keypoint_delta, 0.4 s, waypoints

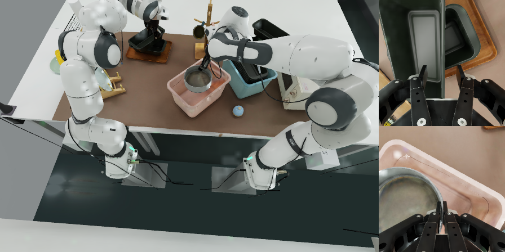R 67 725 675, -37 93 7, 31 5 95, 6. L -232 790 1002, -20 96 19, 70 27 -65, 50. Camera 951, 1 91 42, 100 -1 0

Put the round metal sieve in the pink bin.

R491611513504501501500501490 L500500500497499503503502497
